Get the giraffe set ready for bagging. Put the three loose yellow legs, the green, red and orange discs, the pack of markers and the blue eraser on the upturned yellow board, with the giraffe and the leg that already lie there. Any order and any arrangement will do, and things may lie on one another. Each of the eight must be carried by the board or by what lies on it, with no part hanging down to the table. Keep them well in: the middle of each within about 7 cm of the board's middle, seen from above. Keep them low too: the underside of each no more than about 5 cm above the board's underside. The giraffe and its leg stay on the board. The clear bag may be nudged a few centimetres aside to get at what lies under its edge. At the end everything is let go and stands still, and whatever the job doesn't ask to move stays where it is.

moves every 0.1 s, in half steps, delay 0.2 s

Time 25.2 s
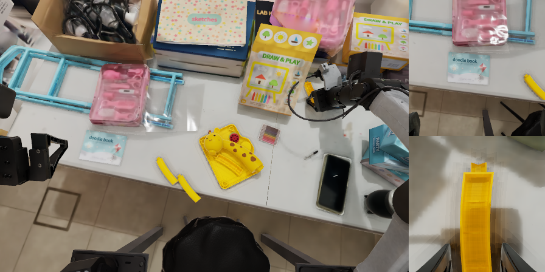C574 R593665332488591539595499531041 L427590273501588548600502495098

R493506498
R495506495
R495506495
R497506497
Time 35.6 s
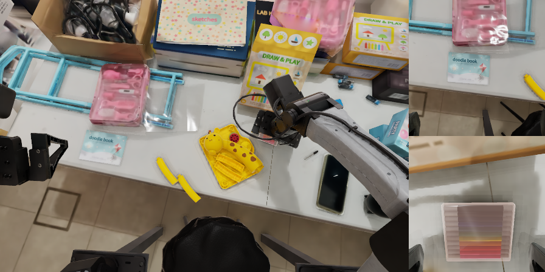C574 R552660300504599514593502462085 L427590273501588548600502495098

R504536493493502498500
R502532493493500498500
R502532493493500496500
R502530493493500496500
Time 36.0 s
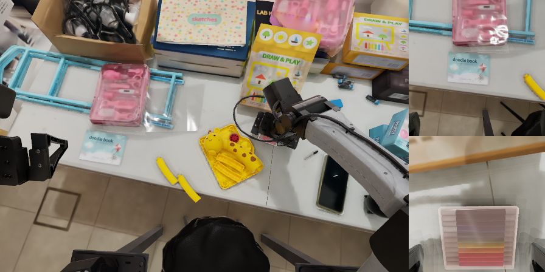C574 R552662300504599515592502462085 L427590273501588548600502495098

R503530495493500498500
R503528495493500498500
R501522496
R501512498
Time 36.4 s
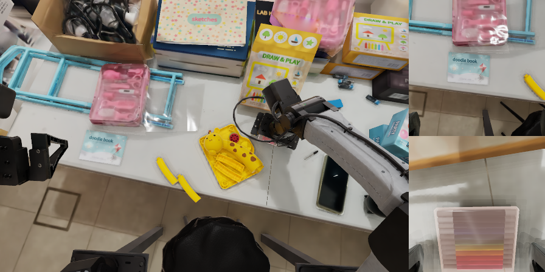C574 R552664299504599513592501462085 L427590273501588548600502495098

R500504500
R500504500
R500504500500500500460
R500504500500500500460
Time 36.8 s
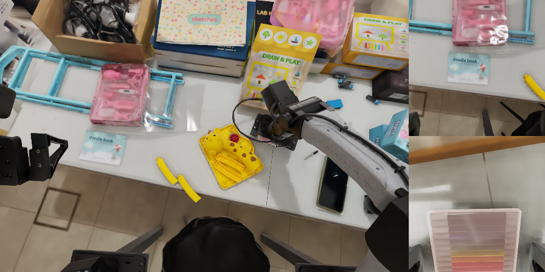C574 R553665299505599512592500462085 L427590273501588548600502495098

R500504500500500498460
R502504500500500498460
R502504500500500498460
R502504500500500498460
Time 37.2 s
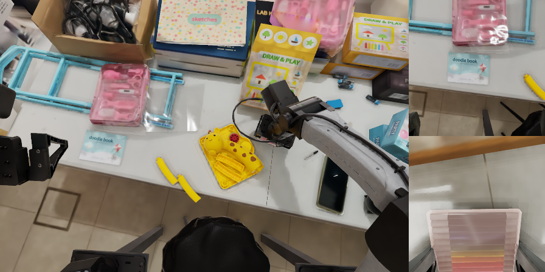C574 R553665299504599512592501462062 L427590273501588548600502495098

R498490509
R493474520
R490444527
R489416532
R486388526509502502490
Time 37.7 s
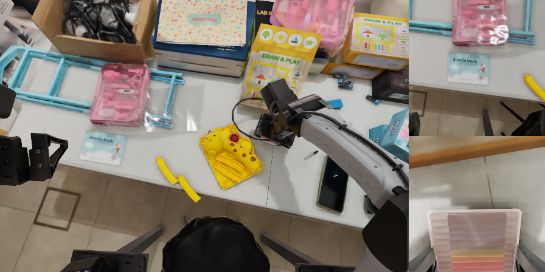C574 R552665299506599509592498462061 L427590273501588548600502495098

R484376519509502504490
R455394485507508504490
R423410456508512506490
R394432426506518507490
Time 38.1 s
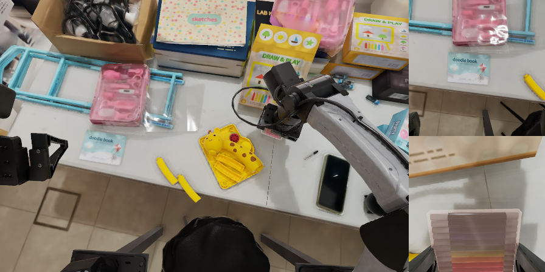C574 R552651300507600507592497460062 L427590273501588548600502495098

R379436415509522510490
R382440410509526512490
R390452400504530509490
R405480402502528508490
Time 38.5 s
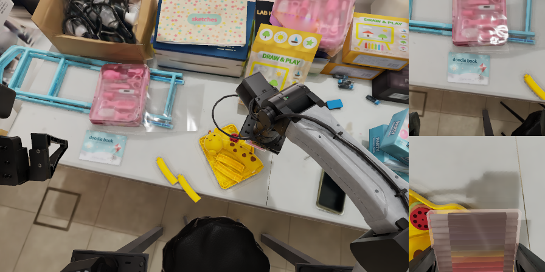C574 R536647289506600505589496455062 L427590273501588548600502495098

R416500412501526506490
R448520443503520505490
R470532472506514507490
R493538487503508503490
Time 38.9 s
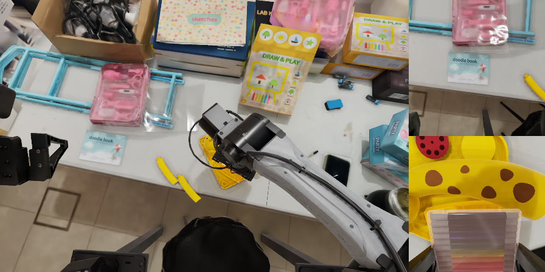C574 R520649273506600503585496447062 L427590273501588548600502495098

R500536492503504503490
R501530498
R506526499
R504512499
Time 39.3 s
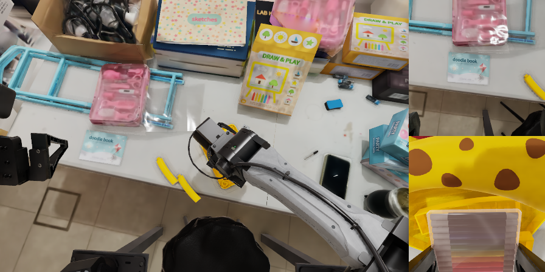C574 R518658272505600504582499443062 L427590273501588548600502495098

R503512495
R503512495
R503512495
R503512495
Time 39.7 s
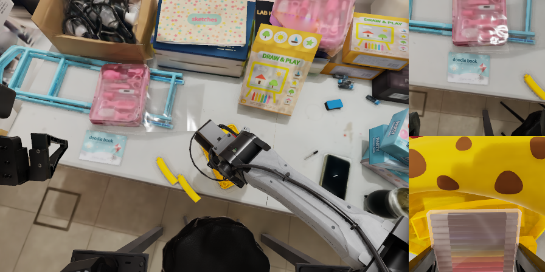C574 R518659272504600505582500443062 L427590273501588548600502495098

R503512495
R503512495
R503512495
R503506495500500498516
R503502495500500498516
R503502495500500498514
R508504490
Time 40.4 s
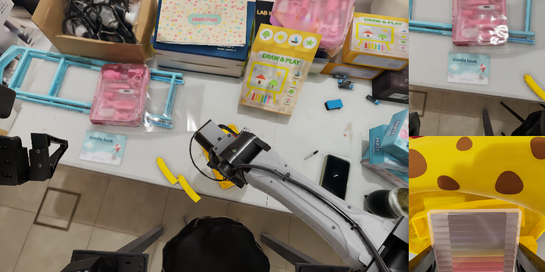C574 R518658272503600506582501443069 L427590273501588548600502495098

R500490498
R491474506
R486446512
R477416522
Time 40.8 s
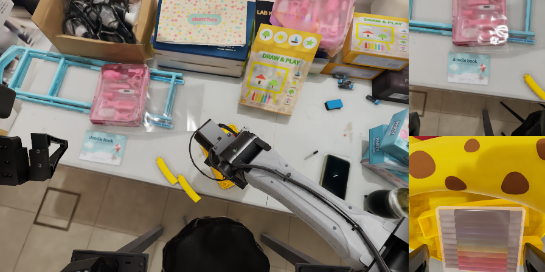C574 R518658272504600505582500443076 L427590273501588548600502495098

R506406533508496506493
R535412547508492506493
R588438562509484504500
R614444582515474509500
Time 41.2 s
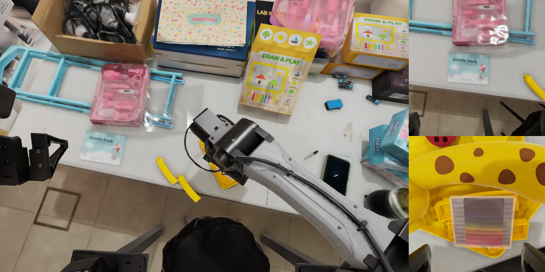C574 R518649274506600503582497442072 L427590273501588548600502495098

R632452582516462506500
R640458578517454504500
R636466573519446501500
R636468571518442499500
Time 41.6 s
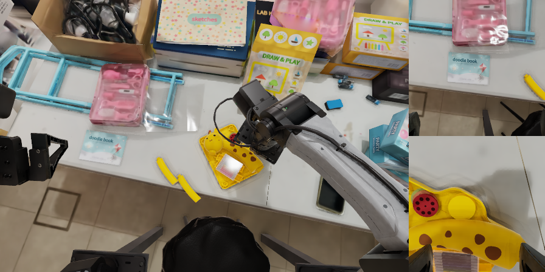C574 R538646287503600506585500447070 L427590273501588548600502495098

R634466571518438497500
R632464572520436497500
R630464572522436497500
R628466573522436497500
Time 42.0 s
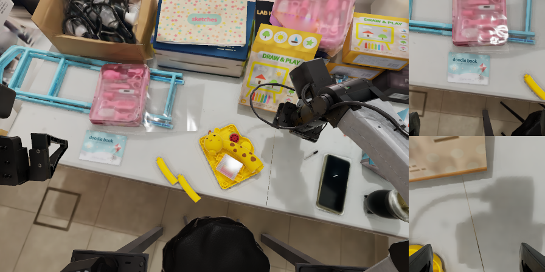C574 R563646301501599514594504465070 L427590273501588548600502495098

R625468578521438495500
R622470589521438495500
R618484592519444493500
R617492586517448494500
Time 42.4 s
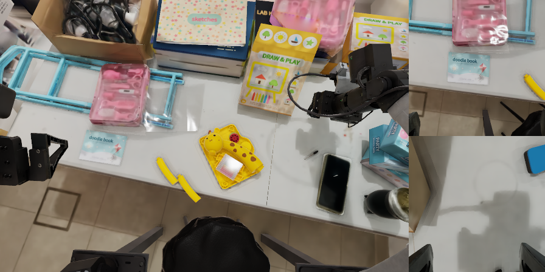C574 R588644312499597522599504487070 L427590273501588548600502495098

R587518565513456495500
R560540549512462497500
R523548533508472500500
R500546523506480500500
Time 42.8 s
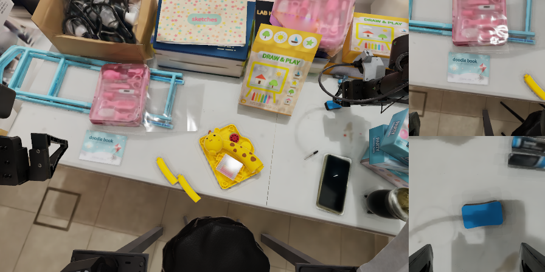C574 R609648324497596528600501505070 L427590273501588548600502495098

R488522511506486500500
R488512501500490502500
R489502499500492502500
R490496501502494501500
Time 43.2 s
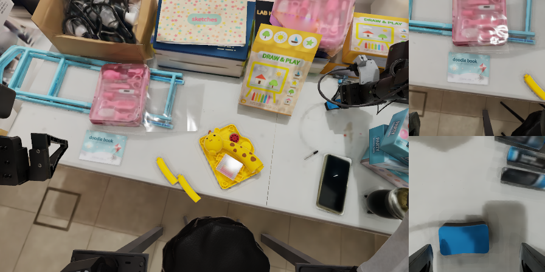C574 R612655327496595531599500513070 L427590273501588548600502495098

R490496501500494502500
R490494501500494502500
R490492502
R492492502
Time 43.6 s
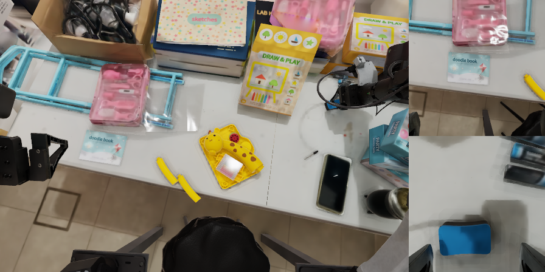C574 R612656327496595530599500514070 L427590273501588548600502495098

R494492501
R495492503
R497492503
R497492505
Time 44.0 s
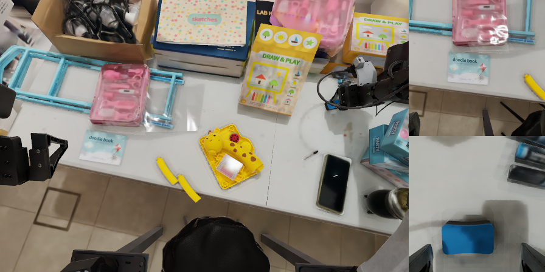C574 R611656327494595530599501516070 L427590273501588548600502495098

R499492504
R499492504
R501492504
R501492506
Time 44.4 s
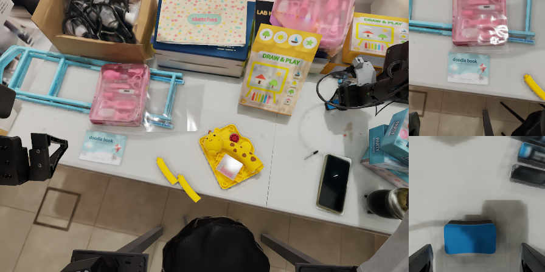C574 R611656327494595530599501516070 L427590273501588548600502495098

R501494504
R500496502
hold
hold
R490510502
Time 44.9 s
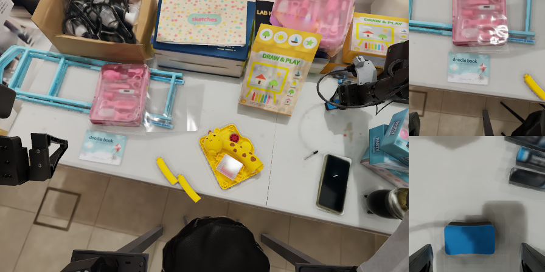C574 R611655327494595530599501516070 L427590273501588548600502495098

R482520503
R482536501
R487552491
R496558484492504502500
R502554483492506502500
R502546485492504502500
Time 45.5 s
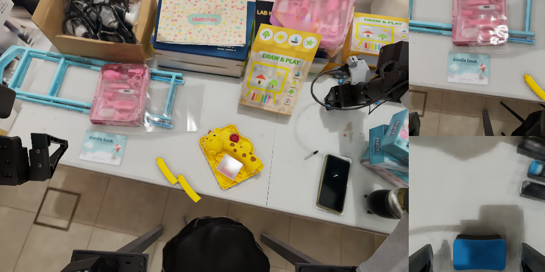C574 R608657329494594534598500518070 L427590273501588548600502495098

R501544481492504502500
R502538483492504502500
R501538481490504501500
R502532483492504500500
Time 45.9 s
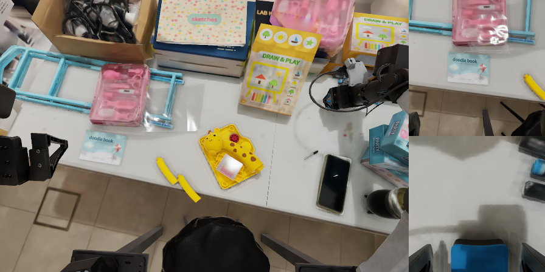C574 R608659330494594534598499518070 L427590273501588548600502495098

R502532483492504502500
R502530485492504502500
R504520493
R503514497
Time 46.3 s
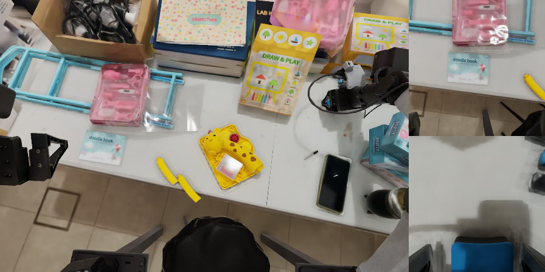C574 R607662328494594532599500517070 L427590273501588548600502495098

R503510497
R503506497
R504502499
hold
